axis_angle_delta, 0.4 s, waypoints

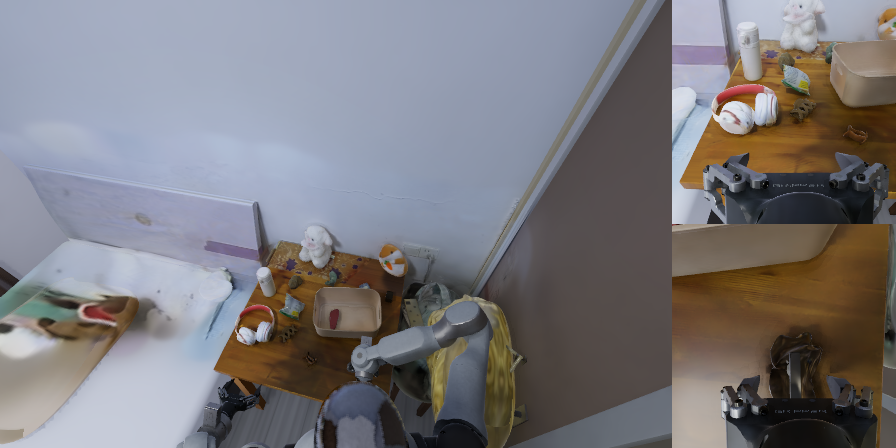R 343 -87 24, 17 -5 -98, -26 -97 0, 79. L 297 341 182, 77 -22 -60, -27 -96 0, 102. Camera -63 31 1343, 69 -4 -72, -8 -100 -2

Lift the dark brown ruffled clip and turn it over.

right position: 0.1 0.0 -0.7; rotation: -0.68 0.34 0.65 0.2; gripper: 8.0
